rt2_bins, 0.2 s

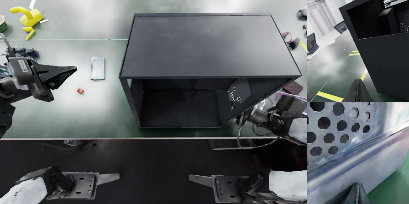R 301 -285 59, 60 74 -30, 76 -64 -6, 0. L 285 228 278, 51 -86 -4, -81 -46 -37, 0. Camera 54 6 554, 45 1 -89, 2 -100 0

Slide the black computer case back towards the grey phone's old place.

0 124 135 132 136 121 142 255 128 128 128 128 128 128 255
